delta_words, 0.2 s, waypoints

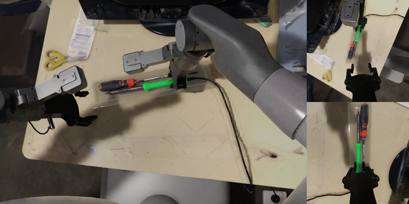R -105 822 243, -33 94 -6, -18 0 98, 23. L -305 723 158, 43 88 18, 38 0 -92, 59. Camera 844, -19 96 21, 98 19 0

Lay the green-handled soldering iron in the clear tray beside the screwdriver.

R right 6 up 26 away 1 tipleft 1 open 1 L right 0 tipaway 0 open 1
